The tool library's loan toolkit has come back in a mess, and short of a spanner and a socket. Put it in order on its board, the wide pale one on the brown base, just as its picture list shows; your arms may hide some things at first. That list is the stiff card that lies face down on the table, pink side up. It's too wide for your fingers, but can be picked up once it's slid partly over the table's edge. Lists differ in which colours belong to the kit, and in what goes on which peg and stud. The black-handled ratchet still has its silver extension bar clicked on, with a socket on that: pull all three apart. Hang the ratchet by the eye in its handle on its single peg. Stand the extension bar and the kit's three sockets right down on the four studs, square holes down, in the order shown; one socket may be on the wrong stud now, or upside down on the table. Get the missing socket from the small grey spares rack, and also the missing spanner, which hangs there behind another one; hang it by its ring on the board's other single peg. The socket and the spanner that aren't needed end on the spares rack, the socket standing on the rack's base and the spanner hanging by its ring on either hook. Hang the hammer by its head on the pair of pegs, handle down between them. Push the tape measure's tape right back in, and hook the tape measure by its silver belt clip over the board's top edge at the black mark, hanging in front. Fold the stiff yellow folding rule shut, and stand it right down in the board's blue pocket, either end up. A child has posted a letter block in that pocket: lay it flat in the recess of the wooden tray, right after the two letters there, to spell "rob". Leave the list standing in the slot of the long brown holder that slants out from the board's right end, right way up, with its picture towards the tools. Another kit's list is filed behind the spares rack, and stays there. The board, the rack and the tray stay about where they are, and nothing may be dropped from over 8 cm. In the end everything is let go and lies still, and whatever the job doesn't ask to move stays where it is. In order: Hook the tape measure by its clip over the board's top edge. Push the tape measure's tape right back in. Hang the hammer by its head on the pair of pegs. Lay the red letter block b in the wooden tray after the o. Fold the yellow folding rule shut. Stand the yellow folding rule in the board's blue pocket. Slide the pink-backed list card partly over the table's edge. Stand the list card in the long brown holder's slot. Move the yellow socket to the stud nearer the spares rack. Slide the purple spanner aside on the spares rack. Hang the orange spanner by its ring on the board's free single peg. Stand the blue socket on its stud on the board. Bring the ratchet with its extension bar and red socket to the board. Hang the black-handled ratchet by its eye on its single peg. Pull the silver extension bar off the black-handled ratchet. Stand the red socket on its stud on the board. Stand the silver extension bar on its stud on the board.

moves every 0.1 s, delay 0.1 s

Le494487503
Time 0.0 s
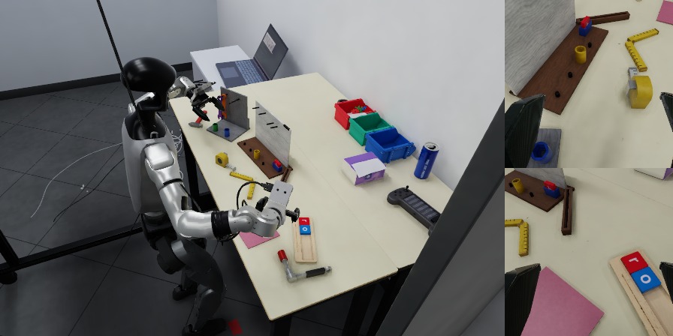C540 R525694442530545584592510462084e465679409 L469693558572542445440497420084e401680554

Le492479505
hold
L502498498
L501498499
hold
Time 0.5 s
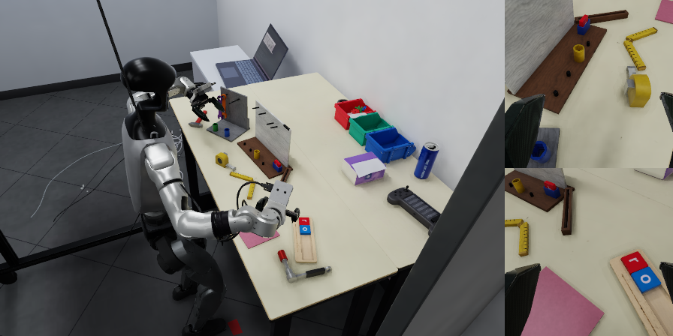C540 R525694442530545584592510462084e465679409 L469693557572542444440497420084e399676555

hold
Re497487493
Re497483491
hold
R500499503
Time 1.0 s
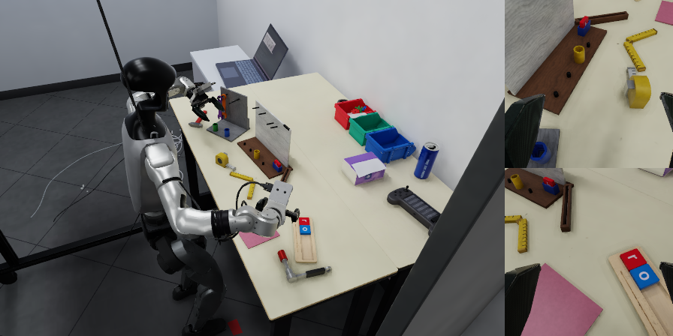C540 R524694442529546584592510462084e465676407 L469693557572542444440497420084e399676555

hold
R501499498
hold
hold
hold
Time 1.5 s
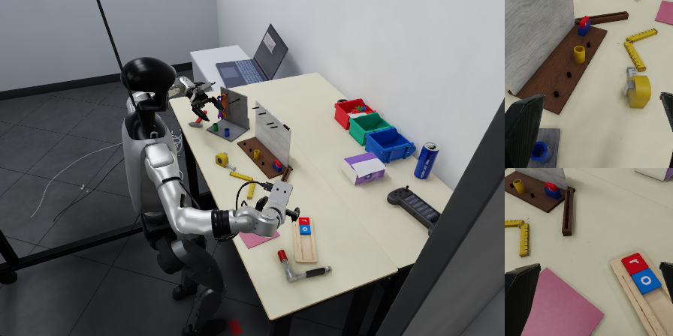C540 R524694442530544585592510462084e465675407 L469693557572542445440497420084e399676555

hold
hold
hold
R496503505501498499490 L503504495500494501500
R492505509502496499490 L506508489500487502500
R485509519504493497476 L513510480500478504494
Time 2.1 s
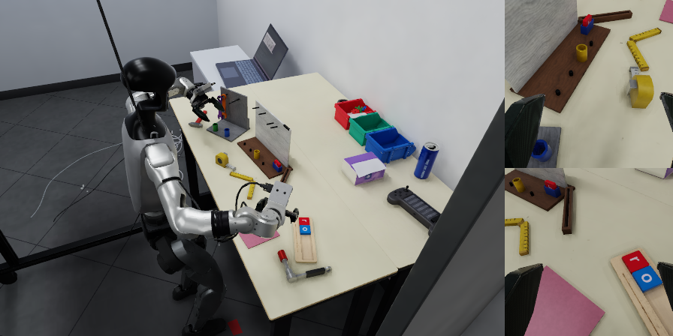C540 R523696443528544585593510464076e463677407 L469695556575543450446496416084e398677554

R480511525505491496481 L521509476501471504494
R473515533507488495462 L525510472502466506492
R469516538508486494472 L524513471501464507494
R466520541509484494461 L516521466501464509493
R465522542508484493474 L508531462500465512500
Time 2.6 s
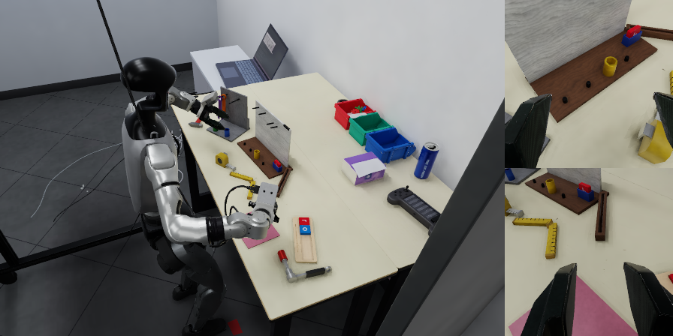C540 R512703456516533593598509480022e459684408 L481697547588547495497495400072e399687548

R468521538507485493479 L496537461501470512500
R469520534506487494493 L488537462501475510500
R474517528504489496500 L485531467501481507500
R477514525504490496500 L487524473502486504500
R482511519503492497500 L490517482503490502500
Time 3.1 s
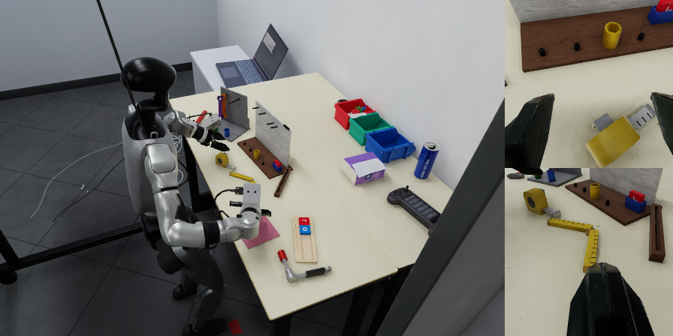C540 R502710468503524597600503496000e455692412 L479710534578558524532496405070e409702538

R485508516503493497500 L492512485502493501500
R491505510501495499500 L497505490502497500500
R494503507501497499500 L500501492
R497501504 L501499494
R497501503 L501499494
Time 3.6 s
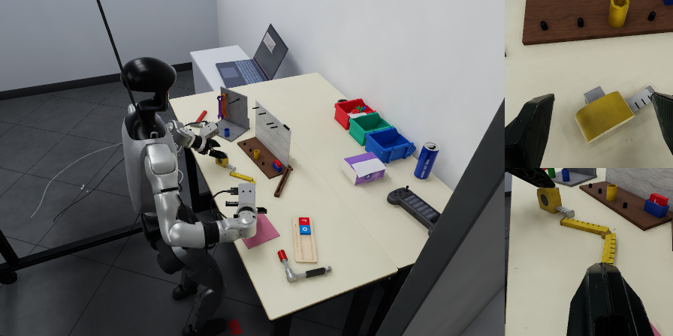C540 R498712473498521598600500502000e455695415 L476714531574559533541500409070e407705530

R497501503 L501499494
R497501503 L501499495
R498500502 L500499497
R498500502
R499499502
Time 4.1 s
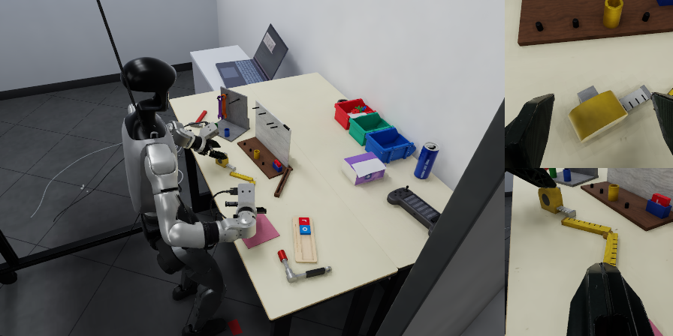C540 R497713473497521598600500503000e454695415 L476714529575558532540499408070e408705530

hold
hold
hold
hold
L500507500500495499500
L500513501500489499500
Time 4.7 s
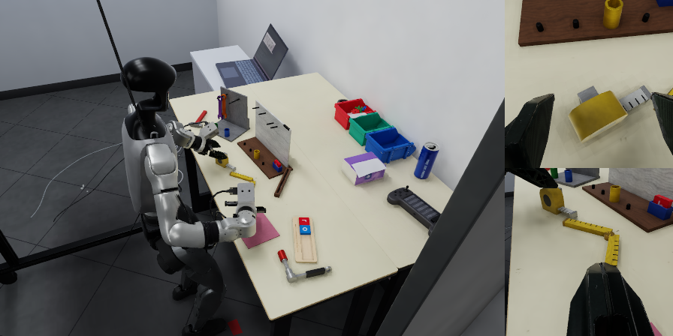C540 R497713473497521598600500504000e454695415 L476714529574558533540500409070e407706529

L500519504501482498500
L500522505502480499500
L499519505502482499500
L500515503502486499500
L500509502502492499500
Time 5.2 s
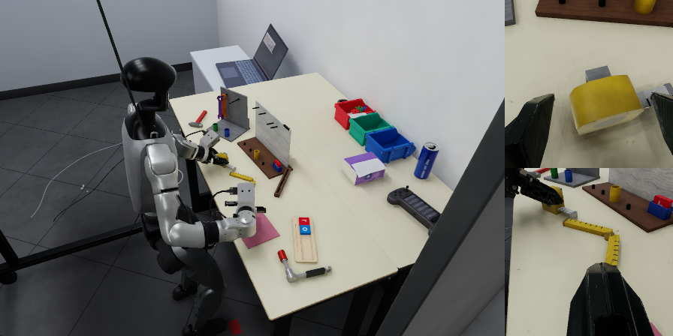C540 R497713473497521598600500504000e454695415 L475722531565558550561499421070e405708520

L500504500501496499500
L500501500501499499460
L501500499500500500460
L501501499500500500460
L500501499500501500460
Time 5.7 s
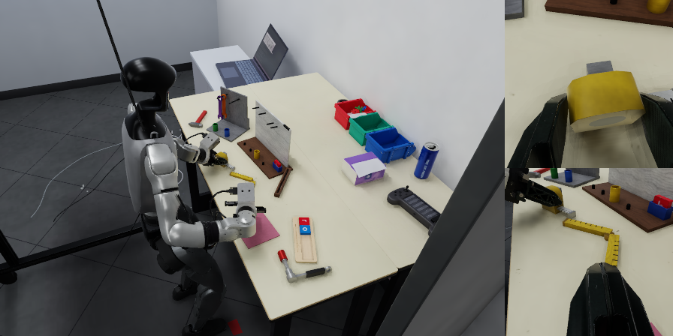C540 R497713473497521598600500503000e454695415 L475723531562556554566500425049e405708519

L501501498500501500460
L500501499500500500460e499500496
hold
hold
hold
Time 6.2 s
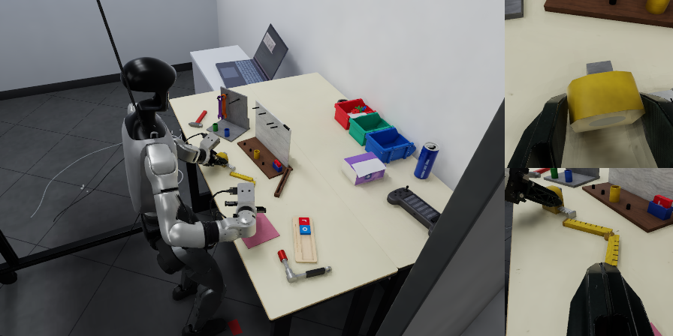C540 R497713473497521598600500503000e454695415 L476723531563556554566499425049e405708518

hold
L500494499
L500487499
R500500505 L508481493500509500490
R499500511 L518477487499517498490
R498500521 L528479477499528498490e526501509
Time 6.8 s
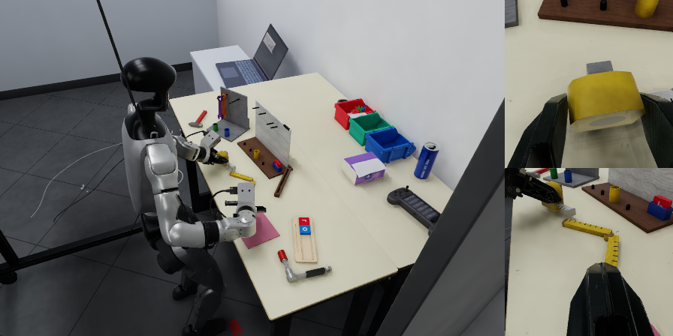C540 R497713474497521598600500503000e455695416 L477720529566557550560500420049e408708518

R498501527 L533481472499533499490e532499513
R497501528 L535483469499534500490
R497502526 L534485469499533501490
R497502520 L528490474499527503490
R498502516 L524492478500523503490
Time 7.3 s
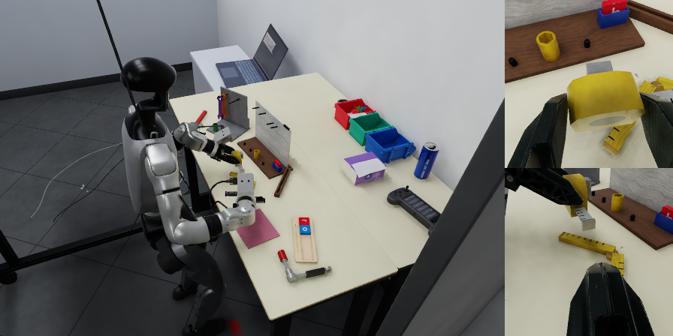C540 R497712485497521598600500503000e456698419 L492712517582556515518500402049e422707524

R498501509 L518494483499517502490e523486521
R499500504 L515494487499513501490e517486521
L509495492498506500490
L506494494497502499490
L503495499
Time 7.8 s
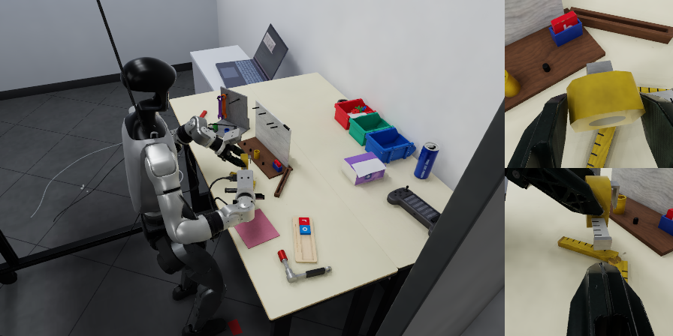C540 R496713488497521598600500503000e457698420 L497711511580559496495501400049e431702531

L504494500
L504494501
L504494501
L503495501
L502496501
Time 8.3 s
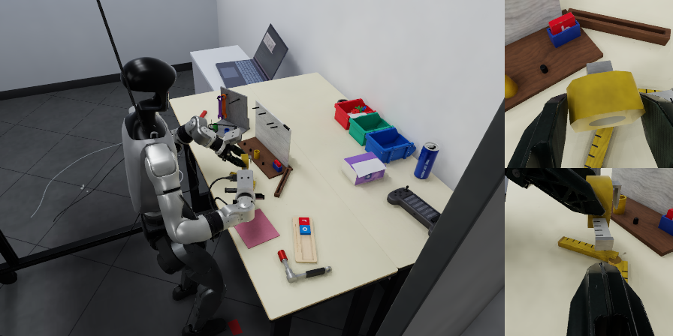C540 R496713488497521598600500503000e457698420 L498710511581559496495500400049e431702531

L501498501
hold
hold
hold
R502501506499497501500
R504502511499494502500
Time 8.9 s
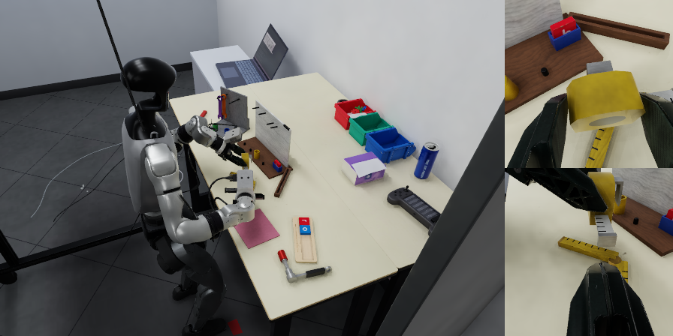C540 R496712488496521598600500504000e458698421 L498710511581558496496499400049e431702531

R504504514499494503500
R502506515499495504500
R500505515499497503500
R499504516
R498504516
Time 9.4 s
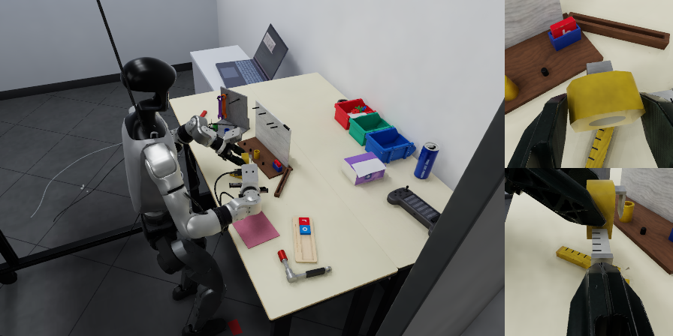C540 R498713495488521597599502512000e463699426 L498710511581558497496500400049e431702531

R498503517
R498502517
R498501517
R498501516
R498501515
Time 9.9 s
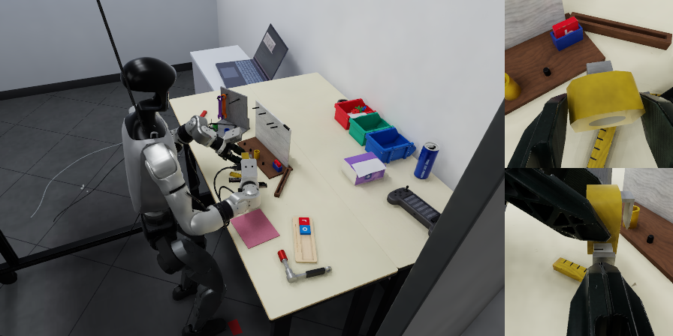C540 R497713503488522597599503511000e465700430 L498710511581558497496500400049e431702531

R498501509
R499501505
R499500502
R499500502
hold
R500500502
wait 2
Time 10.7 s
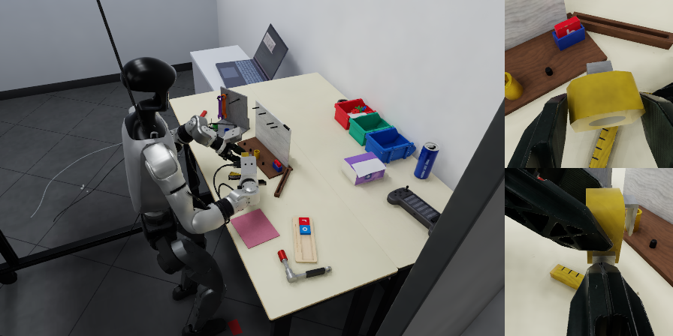C540 R497713505489522597599503511000e465700431 L498710512581558498497500400049e431702531

hold
L500500498
R500500494
R501499487
R503499474 L505495501
R505497466 L510491506501498500490
R512496465500510499514 L517485512501496501490
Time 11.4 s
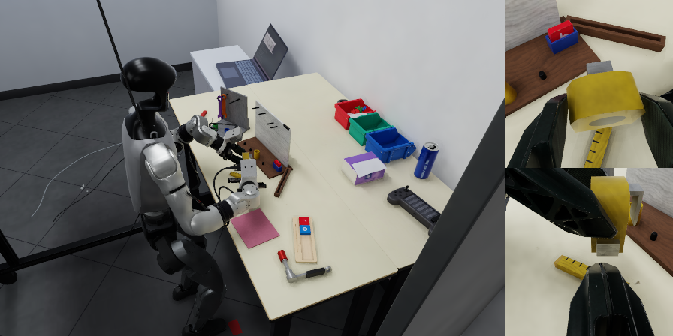C540 R497714500488523597599503512000e464700429 L499708510582557495494499400049e433701532

R516495469499519499513 L521482515501494502490e524481510
R521493477497529499530 L528474519501492502490e531473511
R525491482496534499521 L532470520500490502490
R526492485495537500526 L534466519499487502490
R526493485495538500515 L533464521499485502490
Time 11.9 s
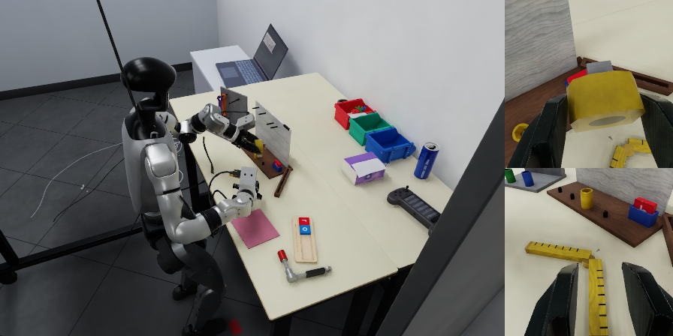C540 R503713490521527594597503478034e456700421 L511696514583556501501500400049e446691533

R523495486495534500509 L528466521499482503490
R520496485495530500500 L524470520499481503490
R512499488496519500500 L522479518499481502490
R505501491497509500500 L522485519499480501490
R502503494498503500500 L519492519501483501490
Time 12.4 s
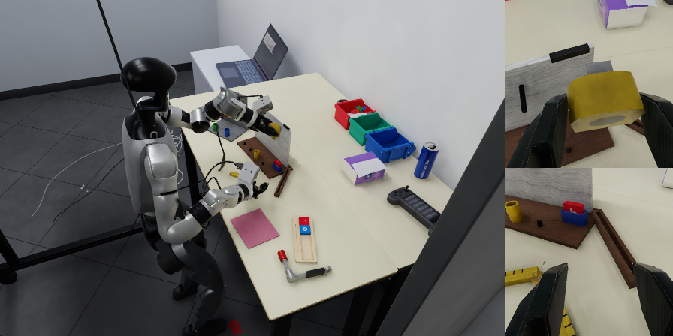C540 R511711486557531576580501440046e450703424 L525681519579558519525498403049e458677529

R501502496 L516496517501486501490
R500502496 L509499514502491501490
R500502496 L504498511502495500490
R500501497 L500497508502497499490
R500500498 L500496507502498499490
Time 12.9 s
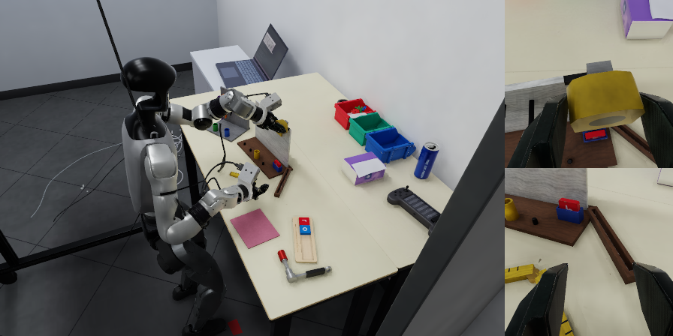C540 R511711485557531576579501439046e449703424 L529681521576560526534498406049e461672527

L500496507502497499490
L500496508502497499490
L500496507502498499490
L500497503
L500498502
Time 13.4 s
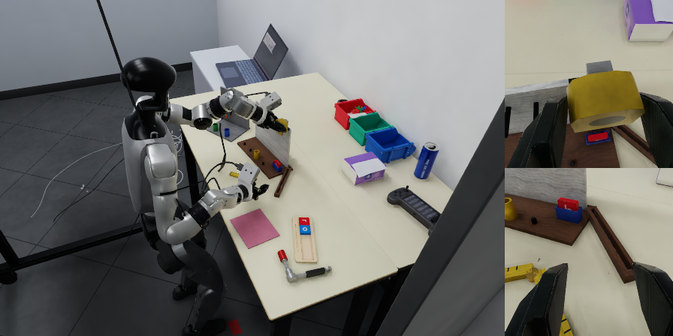C540 R511711485558532575579501439046e449703424 L529681523576559528535499406049e460672527

hold
hold
L502499502
L504500504501499499490
L506503506501499498490
L506506507
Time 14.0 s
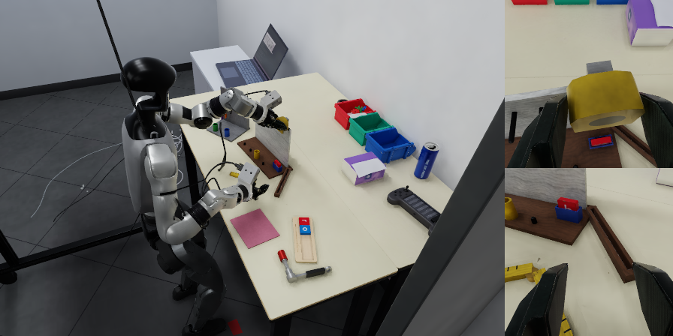C540 R511711485558532575579501439046e449703424 L530680524577557529536500407049e460672527

L504505505
L501506503
L500504501
L500504501
L500508501
L500511501
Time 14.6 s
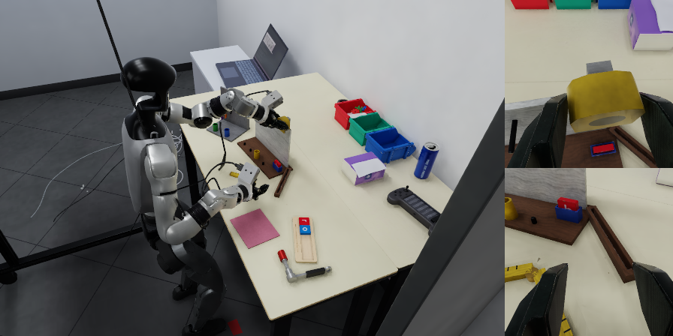C540 R511711485558532575579501439046e449703424 L531680525578556530536500407049e460672528

L500513501
L500512500
L500511499
L500513499
L499515499
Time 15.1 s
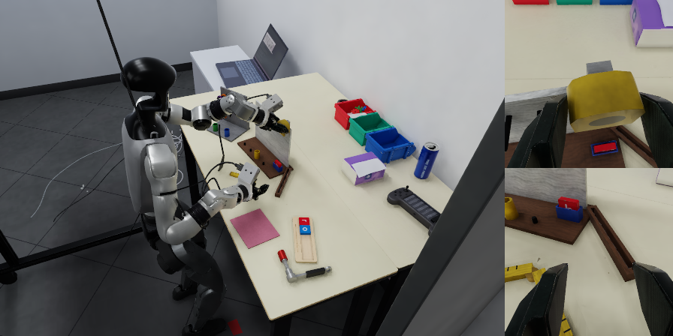C540 R511711485558532575579501439046e449703424 L531685526577556530537500407049e459674528

L500512499
L500506498
L500503498
L500501498
L500502499
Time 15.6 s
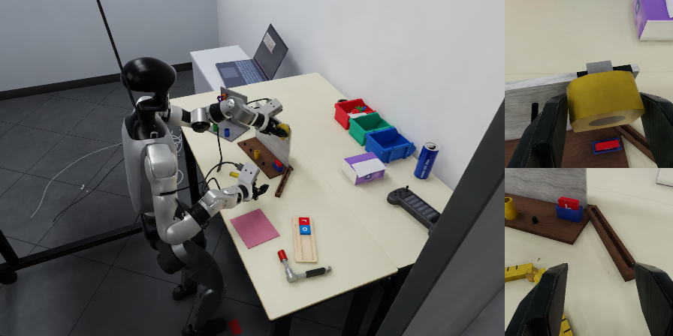C540 R511711485558532575579501439046e449703424 L531688526577556530537500407049e459676528

L500502499
hold
hold
hold
L500501499500500500514
L500501499500500500512
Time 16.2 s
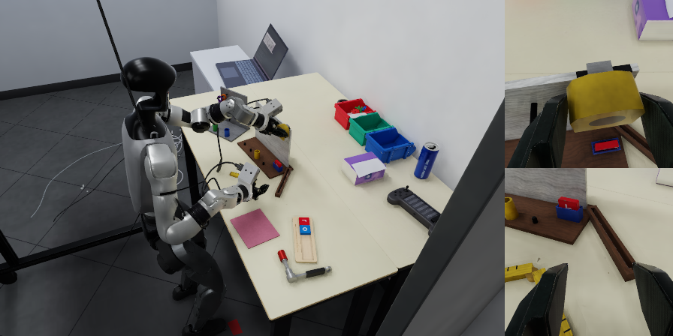C540 R511711485558532575579501439046e449703424 L531688526577556530537500407049e459677528

L500501499500500500510
hold
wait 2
L493498498
L487497496
L476495493500502499500
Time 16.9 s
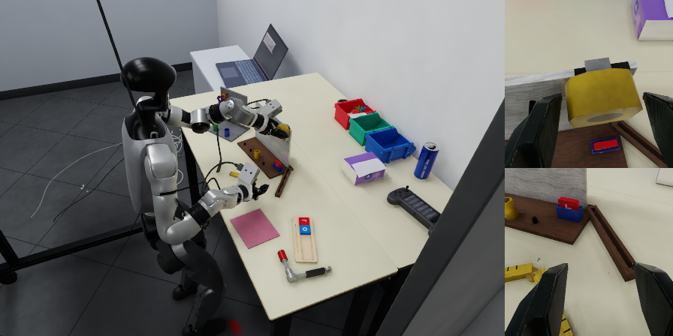C540 R511711485558532575579501439046e449703424 L530688525577556531537500407059e457678529

L469493491501505497500
L459496500505513491500
L453499510509520486500
L446503517515527484495
L444503513517533485495
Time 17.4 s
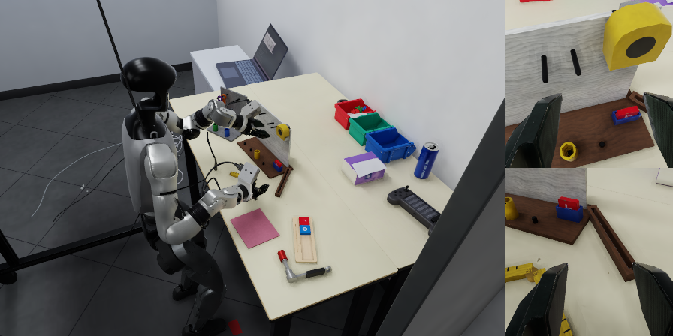C540 R511711485558532575579501439046e449703424 L513691529585547524525503403058e443688537

L444506519521533490493
L447506521522532493500
L453505524523531496495
L458504528524530498500
L463503532525530501495
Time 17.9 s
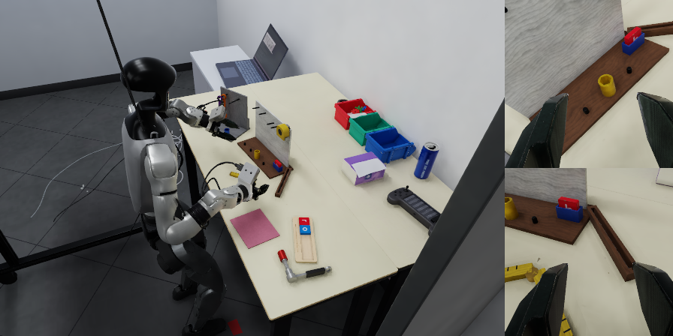C540 R511711485558532575579501439046e449703424 L487700539591541492479529407050e404684553

L465506538527527504500
L467508541528525507495
L466512544528524511500
L467514546528522514500
L467516548528520516500
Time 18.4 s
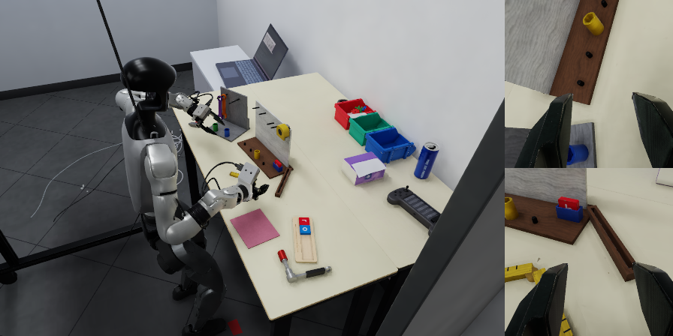C540 R511711485558532575579501439046e449703424 L470706555576560474438555444043e392670553

L467517549527518518500
L467518550527517520500
L466518551526516522500
L465518552526515524500
L464518553526513526500
